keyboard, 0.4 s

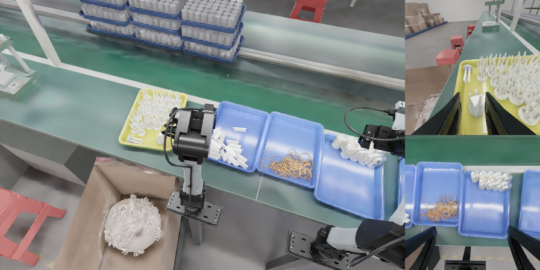R 523 611 365, 13 88 45, 95 2 -30, 98. L -155 795 549, -96 24 17, 19 6 98, 33. Camera 923, -1 84 55, 100 1 0

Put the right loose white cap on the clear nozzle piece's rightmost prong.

L> f1
